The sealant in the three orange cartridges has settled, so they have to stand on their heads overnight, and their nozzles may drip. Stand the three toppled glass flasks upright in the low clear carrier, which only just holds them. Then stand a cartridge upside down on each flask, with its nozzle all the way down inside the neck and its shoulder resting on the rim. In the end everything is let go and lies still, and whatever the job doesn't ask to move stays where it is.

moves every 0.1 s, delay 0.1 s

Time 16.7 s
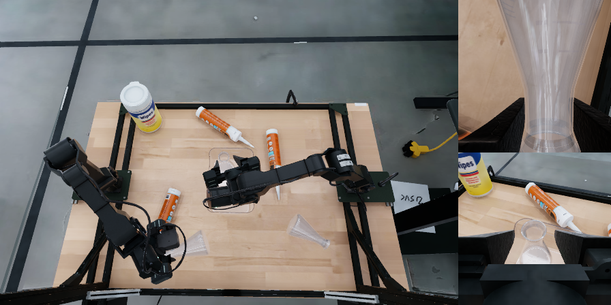C567 R494717333470552580595507531056 L452736256541590483530469409032

R520500482489511512508 L511479505484487500490
R521503481489512512505 L511479506484487501490
R522503481489512512500 L511479506484488501490
R523504481490512511500 L512479506485488500490
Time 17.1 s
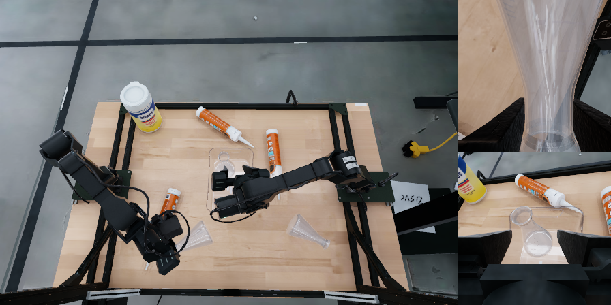C567 R502717326473558577595528512063 L457728258544585471545452425032

R524505481489512511500 L512479506485488500490
R524505481489513511500 L512480508484487501490
R524505480489513511500 L511480509484488501490
R524505480490513511500 L511481508484488501490
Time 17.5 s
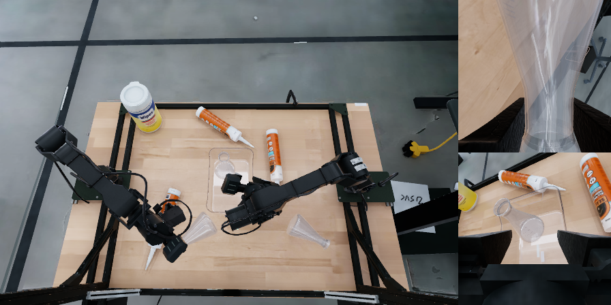C567 R511718318476565572590544491063 L462720261549578462557438446032

R525505480490514510500 L512481508484488501490
R525505479490514510500 L512482510484488501490
R525505479490514510500 L512482511484488501490
R524504479490514510500 L512483511485488501490
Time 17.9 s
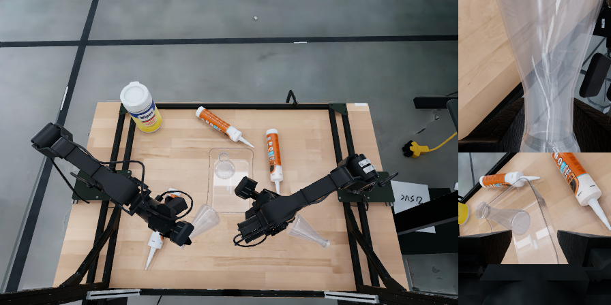C567 R521720309479570568578554468063 L467712264555570455566430472032

R524504479490514510500 L512484511485488501490
R525504478490514510500 L513485512484488501490
R525504478490514510500 L513486513484488501490
R525503478490514510500 L513486514484488502490
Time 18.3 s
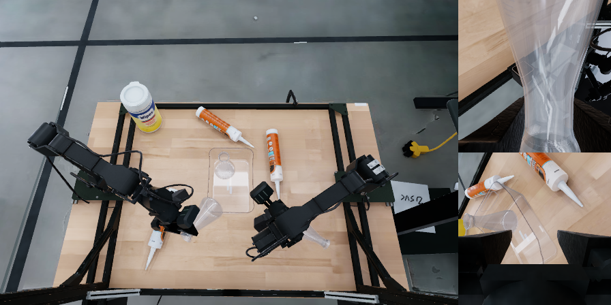C567 R530721300481576562561559447063 L472706269563561452570428499032

R525504478490514510500 L512486515484488502490
R525505478490515509500 L513488516484488502490
R525505479490515509500 L513489516484489501490
R525506479490515510500 L513490517484489501490
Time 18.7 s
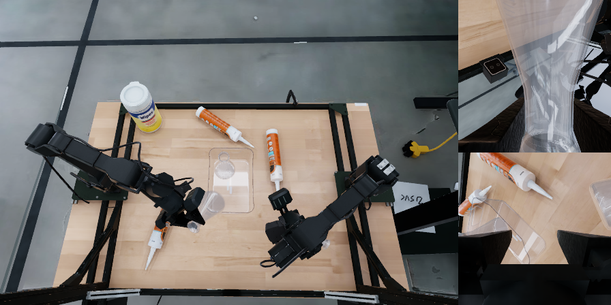C567 R540723291481581556540558429063 L478701275570552451569433527032

R525507480491515510500 L513491517484489502490
R526508481491515509500 L513493518484488502490
R526509481491515509500 L513494519483489502490
R525511481491516509500 L513495519483489502490
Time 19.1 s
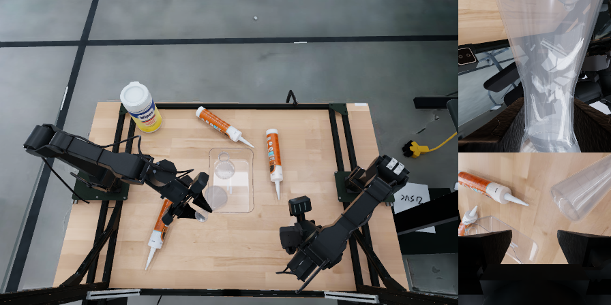C567 R550725283481584550515553417063 L484698283577543452564444552032

R525512482491516509500 L512495519484489502490
R526514483491516509500 L512497520484489502490
R526515483491515508500 L512498520484489502490
R526517484491516508500 L512501520483489503490
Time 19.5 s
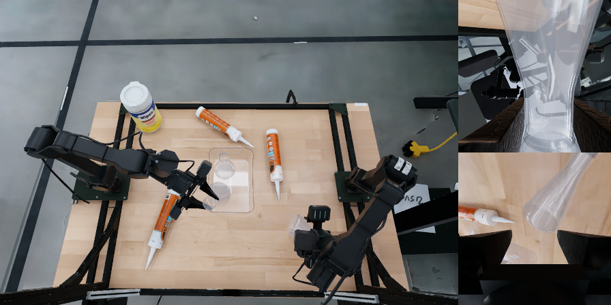C567 R560730276479587544490543410063 L489696291583535457555460573032

R526518485491516508500 L512502519483489503490
R524517488492515508500 L511503519485490502490
R521515490493512507500 L509503516487492502490
R517512492495510505500 L507503513489494502490
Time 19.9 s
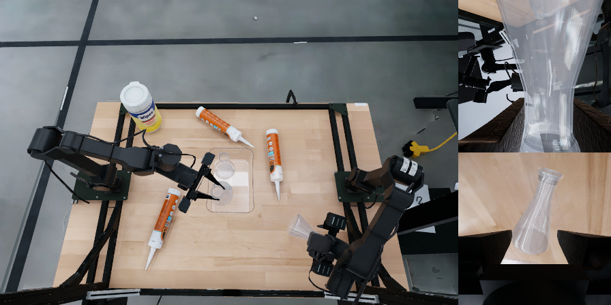C567 R570737270477589539466530411063 L494697298588529462544480587032

R509506496497506502500 L504502507494496501490
R507505497498505502500 L503502506495497501490
R508506496497505502500 L504502507495496501490
R509506495497505503500 L504503508494496501490
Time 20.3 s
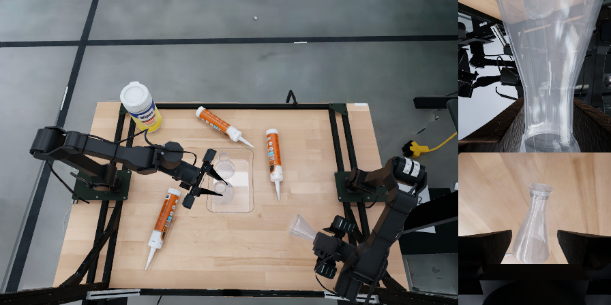C567 R574740269476590537457524413063 L495698302590527465539489591032

R507506497498504502500 L503503505495497501490
R505504498498503502500 L502502505496498501490
R504503498499503501500 L502502505496498500490
R505503498499502501500 L502502504496498500490
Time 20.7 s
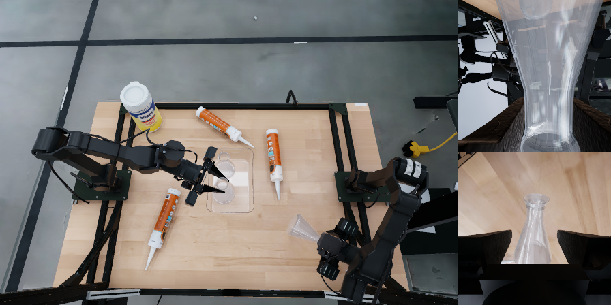C567 R577742267475590535451520415063 L497699304591526467535495594032

R505503498499502501500 L502502504497498501490
R504503499499502501500 L502502504497498501490
R503502498498502501500 L502502504497498501490
R502502499 L501501502
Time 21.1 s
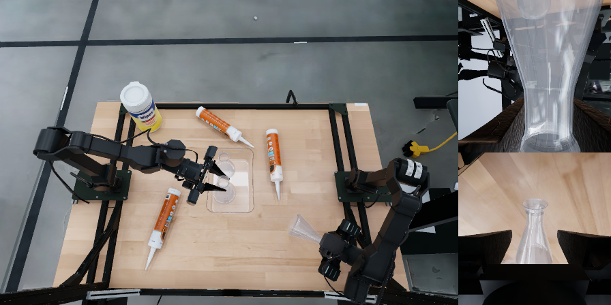C567 R578743267474590535449518416063 L497700306591526469532500595032

hold
hold
hold
R499511503 L500511499500500499490
R498521505 L500522498
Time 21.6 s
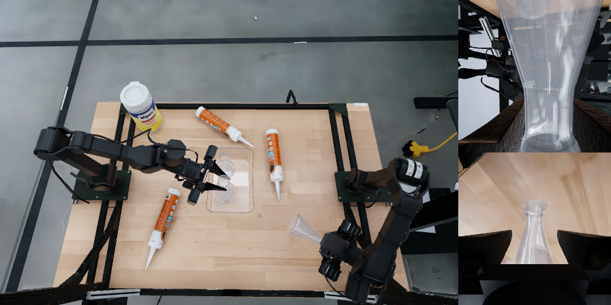C567 R579744267474590534448517416063 L498701306592526469532501595032

R497523506 L499533497500500499490
R497519505 L498534496
R499513504 L497527497
R499509502 L497522497
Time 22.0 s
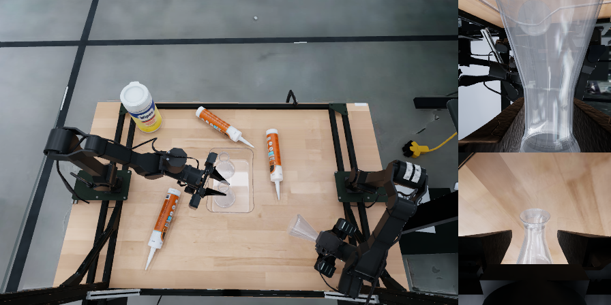C567 R578752269475591534447516417063 L497712305592524469532500595032

R499506501 L498520498
R499506501 L498519498
R500504501 L498513499
R500502501500500500460 L499510499
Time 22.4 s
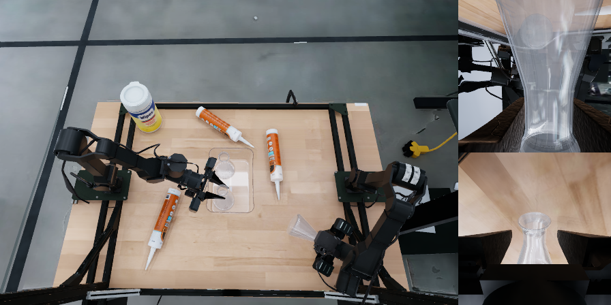C567 R578754269474591534447516416063 L496720304592524469532500595032

R500500501501500500460 L499510499
R500500500500500500460 L499509499
R500500500500500500469 L499508500
R500500500500500500469 L499507500
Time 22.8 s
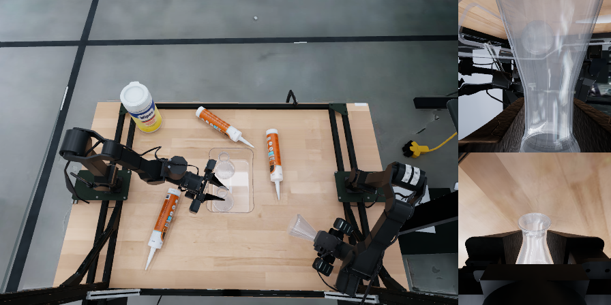C567 R578755269475590534448517417032 L496723304592524469532500595032

R500500500500500500469 L499504500
L500504500
L500505500
L499506500
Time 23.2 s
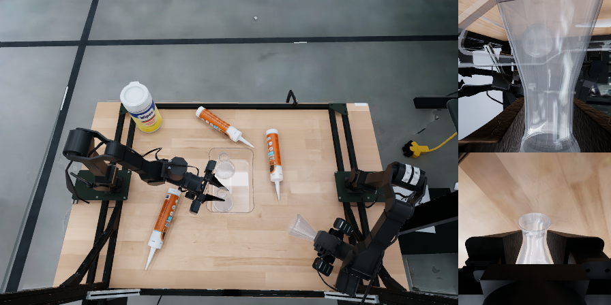C567 R578755269474590534448517417032 L496725304592524469532500595032

L499505500
L499503500
L500502500
L500502500
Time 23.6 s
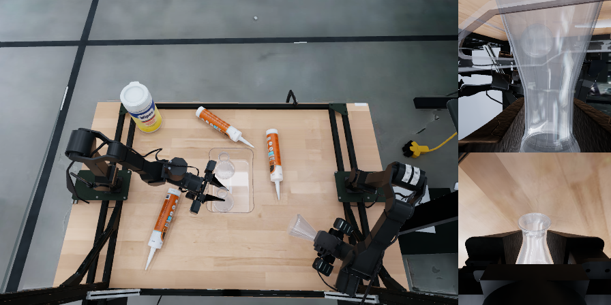C567 R578755269474590534448517417032 L496726304592523469532500595032

L499502500
hold
L499503500
L499502500
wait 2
R499492499 L500501500500500500525
R499484498 L500501500500500500525
R497479498496503500490 L500501500500500500521
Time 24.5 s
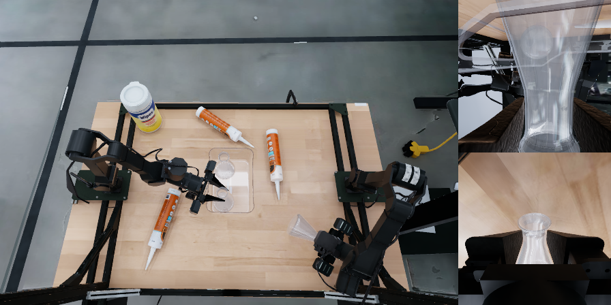C567 R577753269475590534448517417032 L496726304592524469532500595043

R496479499492506501490 L501497500
R490479500487509502490 L496491502
R486479500485511502490 L491486503
R483480501484513502490 L484479505
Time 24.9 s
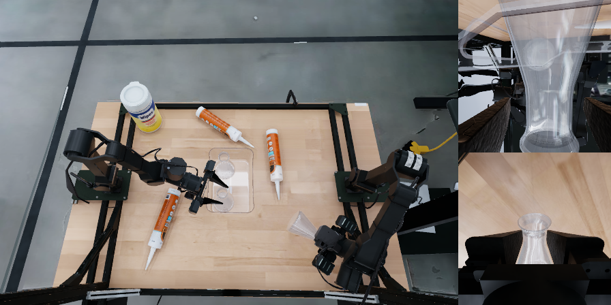C567 R575744269476594525440506420032 L494725304592524469531501595055

R482481500484513502490 L480473506
R481482501484513502490 L484472514502502504500
R480482502484512503490 L490475521505503507500
R479481502484512503490 L498481527505503508524
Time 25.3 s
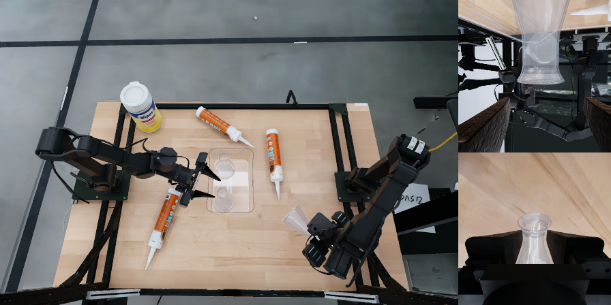C567 R568737270476597509427488433032 L488715308591528468533501594055

R479481502484512503490 L503488527505502507524
R479481502484512503490 L505493528504501507515
R479482504484513503490 L505494528504501507500
R479481504484513503490 L505496529504501507500
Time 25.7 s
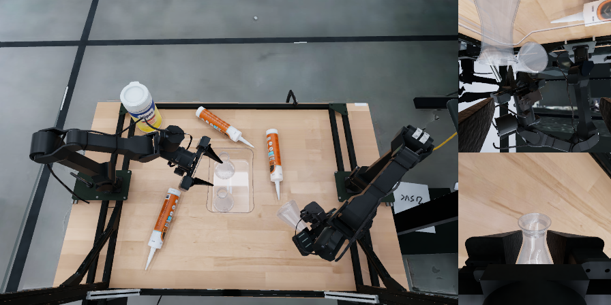C567 R559730271472596492418471451032 L489710319586539468535498594079

R479481504484512503490 L505497530505501507500
R479480504484512503490 L505499531505501507500
R479479505484512503490 L505500532504501507500
R480478505483512503490 L504501532503501507500
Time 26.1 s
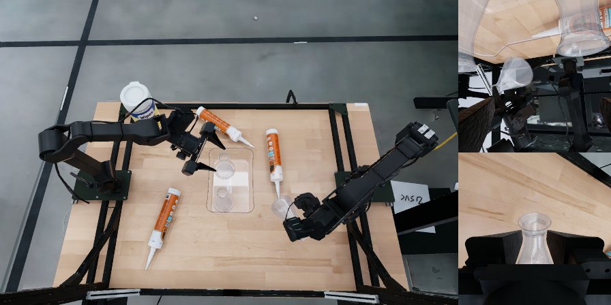C567 R551723273465591477412460474032 L491709332581550470537496593079

R481477506483512503490 L504501532504501507500
R482477507484512503490 L503503531504501507500
R482478507484512503490 L502504531504502508500
R482478508484512503490 L501505531504502508500
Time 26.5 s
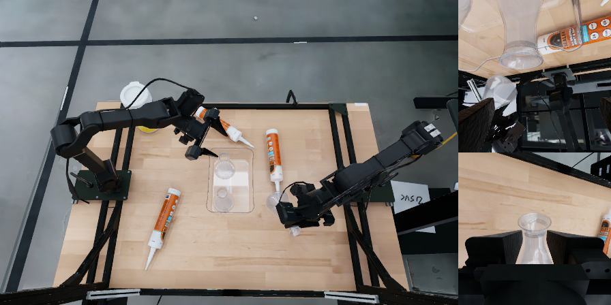C567 R543714275456583465412453500032 L493710344575559471539496592079

R482478509484512503490 L501506531504502507500
R481480511484512503490 L500510530504502507500
R480481512484512503490 L499514529504503508500
R479483514484513502490 L498515528504503508500
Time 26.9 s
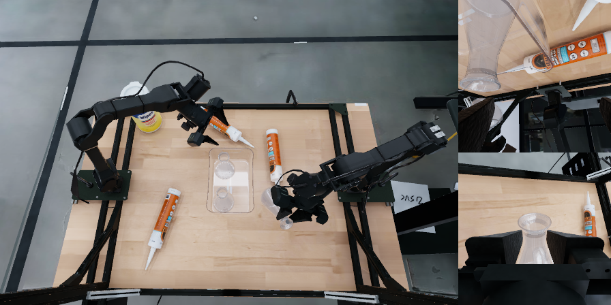C567 R536707279445572457416452526032 L493714356568568472542496591079

R479484515484513502490 L498516528504503508500
R478486518484513502490 L496518527504503508500
R477487520485512503490 L496521525504504508500
R476490523485512503490 L496522524504504508500
